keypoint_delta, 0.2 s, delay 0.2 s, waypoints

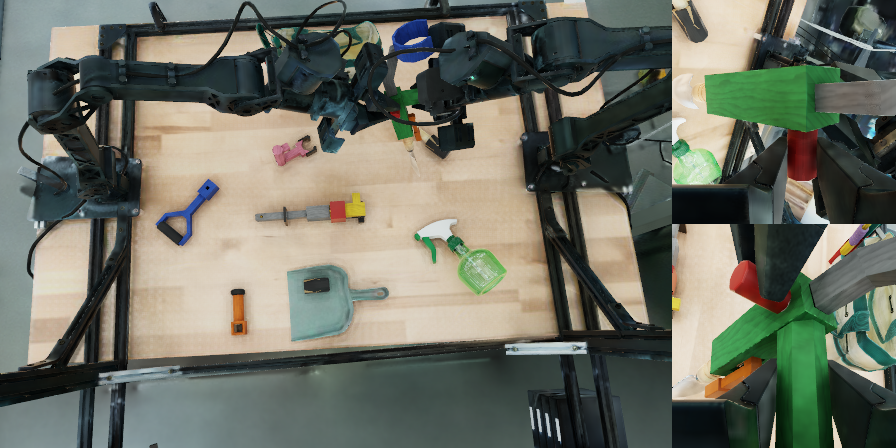R 133 741 379, -59 78 22, -12 -35 93, 25. L 84 731 349, 90 44 3, 40 -85 35, 14. Camera 986, 0 98 22, 100 1 0

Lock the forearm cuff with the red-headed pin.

R499498502495491519501509473 L500500500505489504495511496
